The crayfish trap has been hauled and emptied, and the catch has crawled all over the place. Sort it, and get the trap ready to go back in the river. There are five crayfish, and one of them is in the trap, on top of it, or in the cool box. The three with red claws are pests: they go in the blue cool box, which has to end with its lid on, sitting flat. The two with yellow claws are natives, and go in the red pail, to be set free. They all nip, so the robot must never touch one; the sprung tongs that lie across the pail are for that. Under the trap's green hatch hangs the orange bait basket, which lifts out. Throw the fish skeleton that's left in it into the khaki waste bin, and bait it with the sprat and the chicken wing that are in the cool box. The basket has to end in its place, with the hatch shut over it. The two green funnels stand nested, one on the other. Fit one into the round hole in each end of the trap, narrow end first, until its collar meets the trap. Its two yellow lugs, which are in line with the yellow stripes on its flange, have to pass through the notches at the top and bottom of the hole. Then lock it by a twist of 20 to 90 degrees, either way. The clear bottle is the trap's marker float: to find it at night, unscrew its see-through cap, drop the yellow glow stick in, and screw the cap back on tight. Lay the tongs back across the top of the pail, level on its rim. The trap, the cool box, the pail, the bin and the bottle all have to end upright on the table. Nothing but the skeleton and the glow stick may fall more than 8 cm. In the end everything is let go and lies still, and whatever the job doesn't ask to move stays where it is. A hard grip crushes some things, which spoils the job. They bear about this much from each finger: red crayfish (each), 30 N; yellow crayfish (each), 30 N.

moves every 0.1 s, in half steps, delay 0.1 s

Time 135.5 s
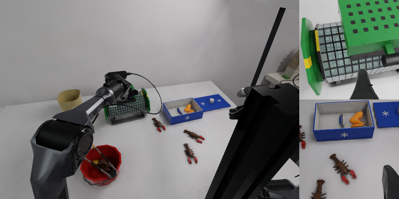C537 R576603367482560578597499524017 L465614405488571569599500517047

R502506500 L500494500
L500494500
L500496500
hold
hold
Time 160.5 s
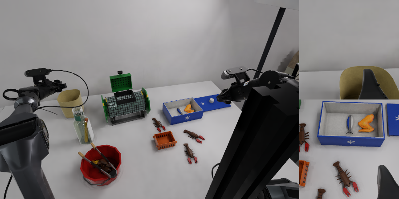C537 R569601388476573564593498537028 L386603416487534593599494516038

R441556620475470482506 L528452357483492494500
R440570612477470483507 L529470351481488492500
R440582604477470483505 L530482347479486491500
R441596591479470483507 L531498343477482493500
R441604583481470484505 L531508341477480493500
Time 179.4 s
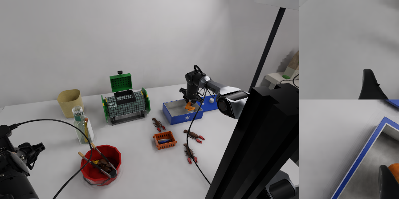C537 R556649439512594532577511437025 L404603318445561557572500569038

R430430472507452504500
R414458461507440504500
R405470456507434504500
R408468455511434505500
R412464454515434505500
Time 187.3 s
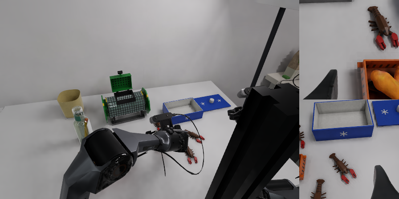C537 R576604367482560578597499523034 L509641375481566572596499527098

L503490503
L503490503
L503492503
L502494502
L502496500
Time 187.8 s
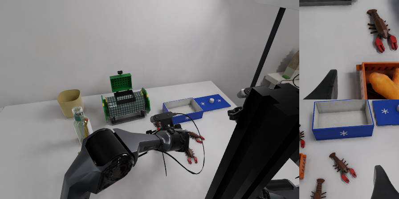C537 R576604367482561578597499523034 L509640375480565573596499527098

hold
hold
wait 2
L508524510
L517550518
L522564521
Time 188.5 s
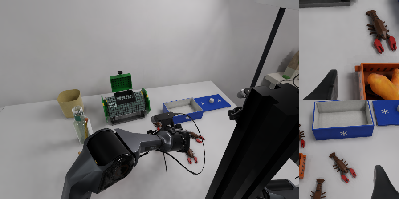C537 R576604367482561578597499523034 L510642376479565573596500527098

L524566522
L522554521
L520546519
L512528513
L504514509
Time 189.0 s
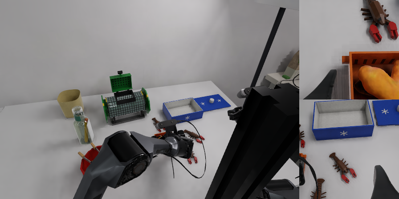C537 R576604367482561578597499523034 L514654379479565573596501527098

L501504506
L501500506
L499500506501500496494
L499502504500500498494
L500502502500500498488
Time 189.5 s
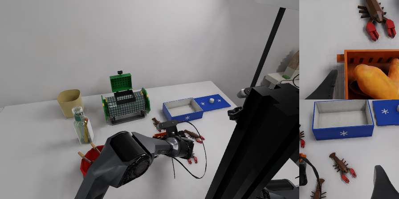C537 R576604367482561578597499523034 L515654380480565574596499527095

L498502500500500500488
L498502500500500500488
L498502498500500500488
L498502498500500500494
L498502498500500502494
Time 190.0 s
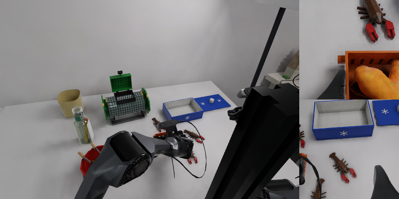C537 R576604367482561578597499523034 L515654380480564574596499527084

L498502498500500502494
L496502499500500502504
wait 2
L498474498
L498448498
L487416505
L478388518500494500500
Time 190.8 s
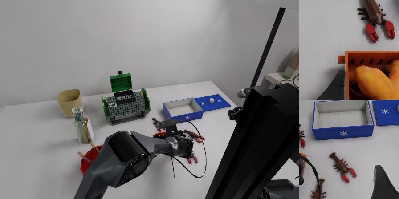C537 R576604367482561578597499523034 L515652379480565573597501526084

L449382546500488500500
L419392570498484502500
L394402579496482501500
L384408579496484501500
L387408577496488499500
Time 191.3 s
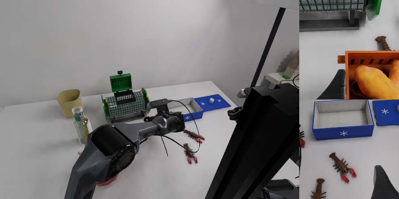C537 R576604367482561578597499523034 L501634391473566570594503533084

L392408581498494498500
L399408584501500494500
L403408587506504493500
L417414578510508492500
L433422569513510495500
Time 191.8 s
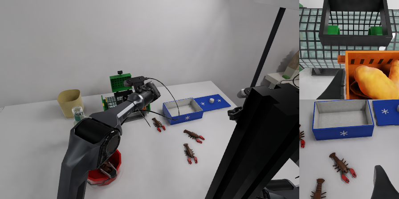C537 R576604367482561578597499523034 L477619408469568567592504538084

L453442553511510496500
L471452541511510496500
L490466525509508496500
L503474515507506495500
L510478510507504495500
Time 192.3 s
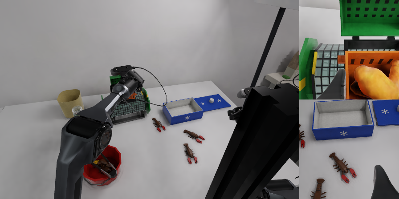C537 R576604367482561578597499523034 L466612416472565570593502536084

L512478509507504495500
L510480508505504495500
L510480508505504495500
L509482506505502497500
L505488503
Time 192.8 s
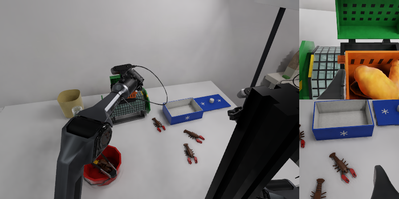C537 R576604367482561578597499523034 L467611417474565571594500534084

L502494502
hold
hold
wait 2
L498502510509500498500
L494504519517502496500
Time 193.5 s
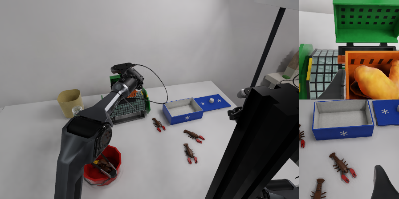C537 R576604367482561578597499523034 L468609418474564572594499534084

L487508532524502495500
L480508536528500494500
L473504539528498494500
L473508539526498495500
L481516531517500498500
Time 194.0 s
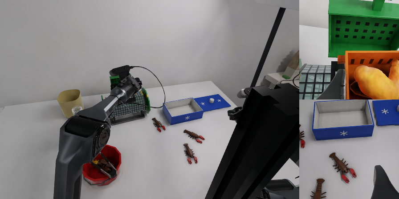C537 R576604367482561578597499523034 L466612424478552582594489532084

L489528520506500499500
L494532511
L493532505
L493524503
L494520501
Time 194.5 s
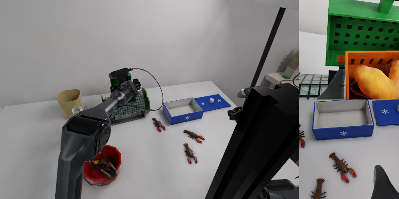C537 R576604367482561578597499523034 L465615428479548585594486532084

L492514498
L492510498
L493508496
L493508496
L493508496
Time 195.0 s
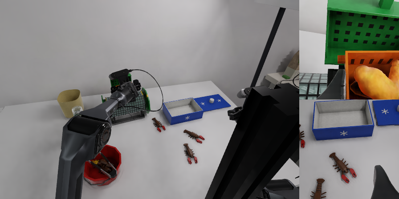C537 R576604367482561578597499523034 L465617428479548585594486532084

L492506498
L494502499
hold
hold
L497500493
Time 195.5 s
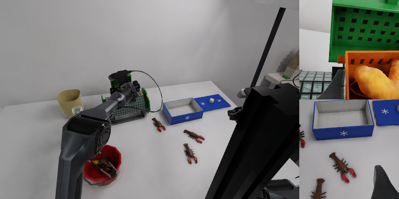C537 R576604367482561578597499523034 L464618428478549584594487532084

L494500489
L491498484
L490498481
L492498488496500501500
L495502493491498504500
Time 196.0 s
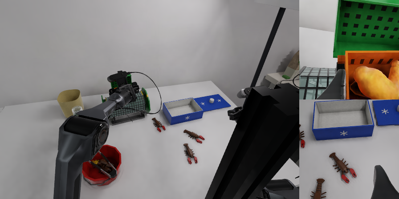C537 R576604367482561578597499523034 L463618426478549585594487531084

L499506496487498505500
L498508498482498506500
L498512500478498505500
L500516500476498507500
L500520500476498507500
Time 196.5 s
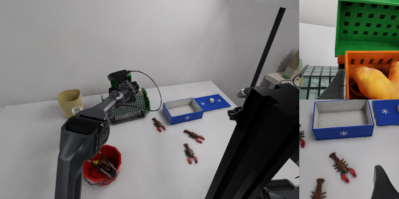C537 R576604367482561578597499523034 L463619427478555581594491532084

L502522502476500507500
L502518500480500506500
L501516496487498503500
L499510494491498502500
L499510496494498501500
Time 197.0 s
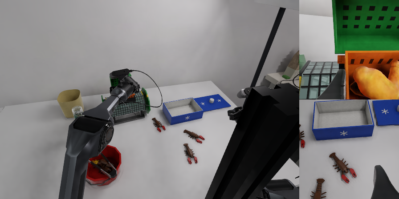C537 R576604367482561578597499523034 L463621428476562575594498533084

L499508496
L499508496
L499508496
L501506496
L501506496
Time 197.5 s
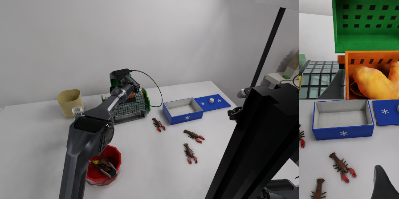C537 R576604367482561578597499523034 L463621428475563574594498533084

L501506496
L500504498
L500504498
L500504498
L500504498
L500504498
L500504498
L500504498
L500504498
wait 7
L502504502
L505508507
L504512509
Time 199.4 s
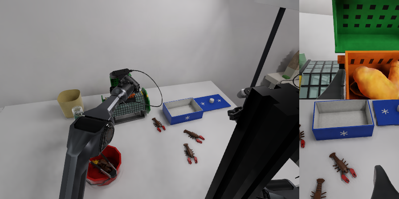C537 R576604367482561578597499523034 L463621428475563574594498533084

L502514509
L504508509
L502500509
L502496509
L504496509
L504496509
L502496509
L502496509
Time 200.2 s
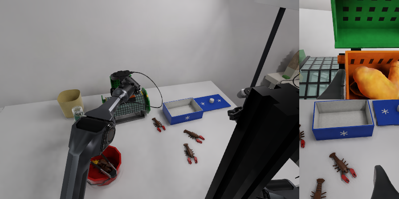C537 R576604367482561578597499523034 L463624428474564572594500534084

L503498507
L501498506
L501498504
L501498504
L501498504
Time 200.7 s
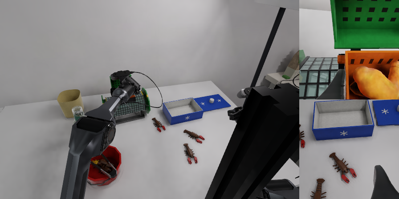C537 R576604367482561578597499523034 L463624428474564572594499534084

L501498504
hold
hold
L499498504
L496498507
L497498505
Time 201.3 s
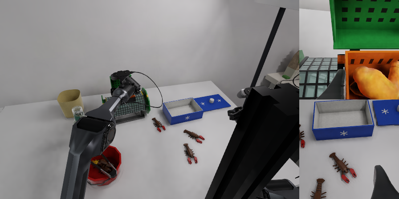C537 R576604367482561578597499523034 L464624428474564572594499534084

L499498506
L501498504502502498517
L501498504502502498517
L501496504502500498511
L498488500
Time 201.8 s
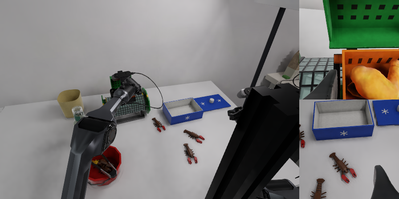C537 R576604367482561578597499523034 L464625429475564572594500533099

L496488499
L496488499
L498488500
L498490500
L498490500
L498490500
L498492500
L498494500
hold
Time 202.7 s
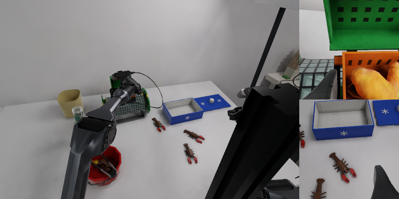C537 R576604367482561578597499523034 L464624429475564573594499533099

hold
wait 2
L505478489
L507452477
L497420477511500505494
L489398483521502507494
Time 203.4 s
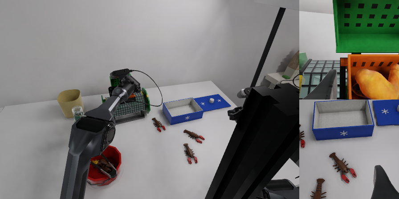C537 R576604367482561578597499523034 L463619428474563573594499535098

L484402500536508512488
L480412518546514516488
L491436521544522516488
L502452517538526514488
L510470508524526511488
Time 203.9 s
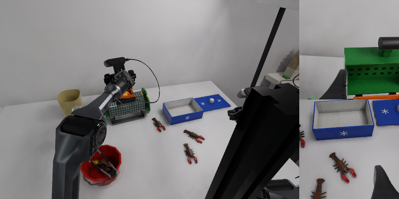C537 R576604367482561578597499523034 L459600428475540588596498528079

L520484502517524508488
L516496500507516506488
L512506501502510502488
L508510500500504502488
L506512499498504502488
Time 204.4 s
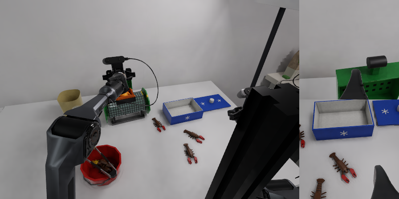C537 R576604367482561578597499523034 L460595429483529594598498518057

L504512499498502502492
L506512499
L504512499
L504508501
L502506500
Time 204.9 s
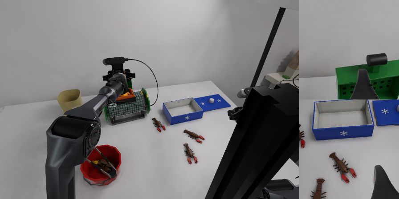C537 R576604367482561578597499523034 L461596429484530594598499517047

hold
hold
hold
hold
L497510524
L492520547
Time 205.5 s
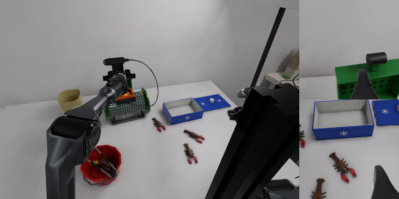C537 R576604367482561578597499523034 L461596429484530594599499517047

L491524561
L488526563
L491518557
L493512552
L495506532
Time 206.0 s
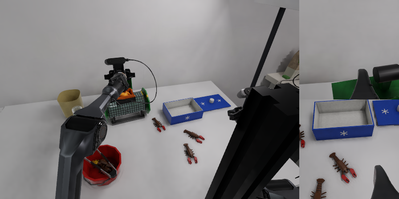C537 R576604367482561578597499523034 L459601441484530594599500517047

L495506513
L495504503
L495500503
L495500503500498500495
L496502501500498498495
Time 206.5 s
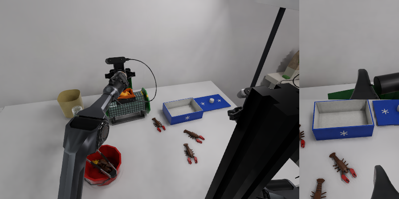C537 R576604367482561578597499523034 L459602443485530594599500516046

L496502501500498498490
L496502501500500500490
L498502502500500502490
L500500500500500502490
L502500500500500500490
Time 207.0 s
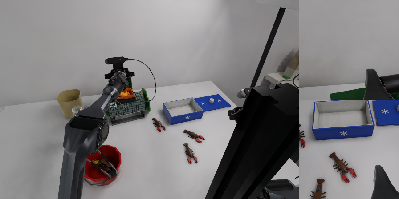C537 R576604367482561578597499523034 L459602443484530594599499517030

L502498500500500500490
L502498500500500500490
L502498500500500500495
L500498500500500500495
L500498500500500500495
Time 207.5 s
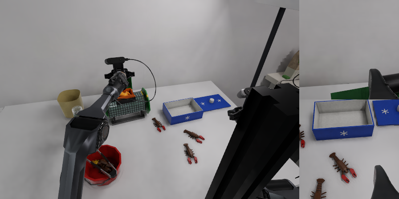C537 R576604367482561578597499523034 L458602444484530594599499517026

L500498500500500500505
hold
hold
L508496475492500498500
L517494452484500497500
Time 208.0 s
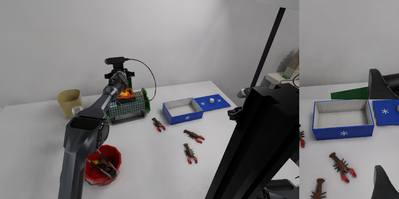C537 R576604367482561578597499523034 L458602443484531594599499517026

L521502433478500497500
L523510423474500498500
L523522423474500498500
L525530426474502498500
L522540429474502498500
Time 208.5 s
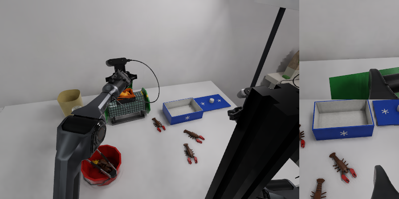C537 R576604367482561578597499523034 L463604431485544588598498518026

L521548431473502500500
L520558439471502500500
L517564442471502502500
L515570450471502502500
L514576456473504502500
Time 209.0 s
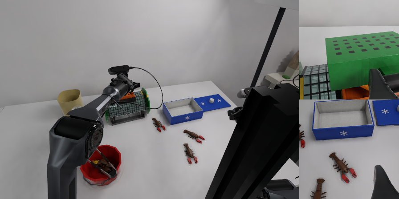C537 R576604367482561578597499523034 L467612420487559580598497518026

L509572469475504501500
L505568479477504501500
L503564484479502502500
L503566488479502502500
L500552492485502503500
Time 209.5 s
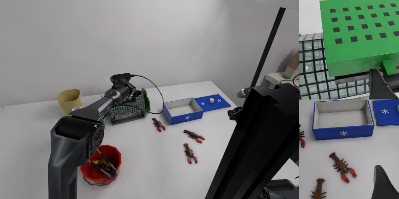C537 R576604367482561578597499523034 L469623415489570571598497518026

L499534496491504502500
L500522498493504503500
L503522497495504503500
L503522497495504503519
L500522498495502503519
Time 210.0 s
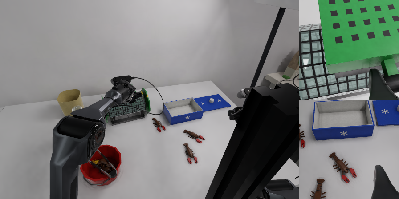C537 R576604367482561578597499523034 L469625414489572569598498518029

L500520498495502503511
L500508498
hold
L500496498
L500494500
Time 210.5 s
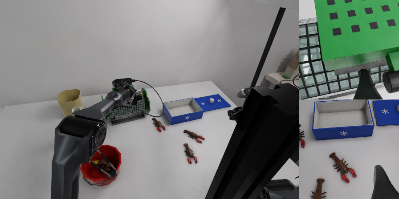C537 R576604367482561578597499523034 L469629414489574567599501516044

L500494500
L500494500
L500494500
L500496500
L500496500
L500496500
L500496500
L500496500
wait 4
R475490513503490505500 L495478487
R449482526507480508500 L492456474
R410470544511470515500 L484444462
R385458557515464518500 L477444456498500502500
R362456560516462522506 L460460448495498503500
R350456557517462524506 L445472443493494505500
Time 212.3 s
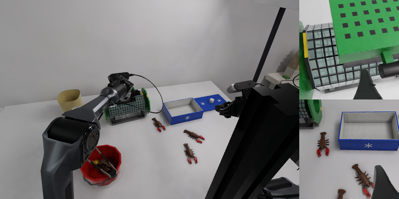C537 R562600373464556575592505540035 L466618408489573568598499517044

R341464545515464524506 L424480426490492508500
R338470536513468523500 L411480411490490510500
R335480523510472521505 L404482395488490510500
R335490513508476520500 L402484386488488510500
R350500502507482516500 L408492377488488508500
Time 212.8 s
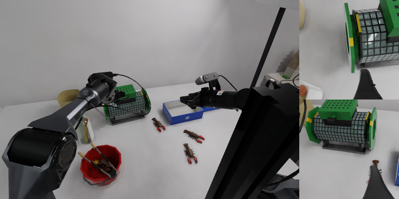C537 R529596380439544566577515562043 L450610391481575563597504525044

R368504495505486513500 L414498370488488508500
R393508491504490509500 L416504371489488506500
R412510489503492507500 L416506371489488504500
R413518479503494505506 L411506376494484501500
R404524471501494504506 L408504377498480498500
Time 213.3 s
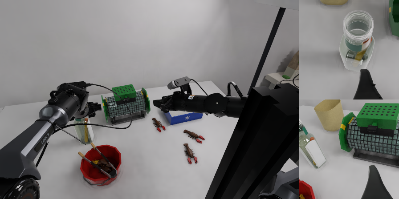C537 R504599378429538559569519570046 L431607365472578556593508534044

R387540455502494500505 L407500381507476497500
R380550441502494498500 L409494382513474497500
R381564425503494495500 L420490382518472500500
R390570414504494491500 L428488380524472503500
R402576405505496487506 L445490389523472509500
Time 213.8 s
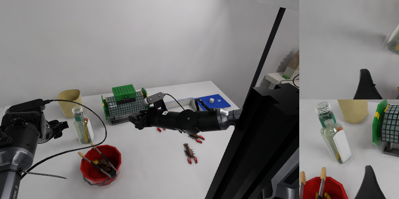C537 R481610365426539555565519574051 L412605338462574555584503554044

R414580397507498485506 L457492400522474513500
R432584391508498483505 L471496426518478512500
R445586389510498482500 L478498444516482512500
R460574401510498482500 L488500473508490508500
R474564412510498484500 L492500490505496505500
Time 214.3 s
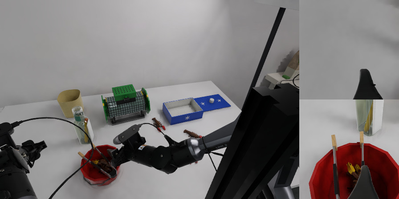C537 R466628343429546554564508577059 L405603319447563557573499569044

R485546437509500488500 L496502501
R491532455508500492500 L495502503
R495516476505500495500 L495502503
R496506489 L495502503
R495500497 L497504503
